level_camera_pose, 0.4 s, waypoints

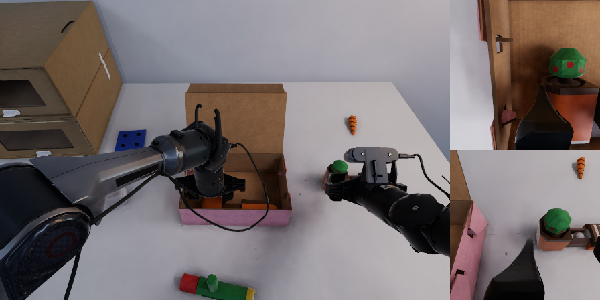R 256 477 329, -2 63 77, 100 3 0, 66. L -37 540 322, -1 99 13, 100 1 -3, 44. Camera 575, -1 76 65, 100 1 0
R564619332498563577600503500066 L491635331499599513600501497044

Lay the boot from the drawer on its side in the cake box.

R565622332500565576600500500066 L491638330499599514600502496032
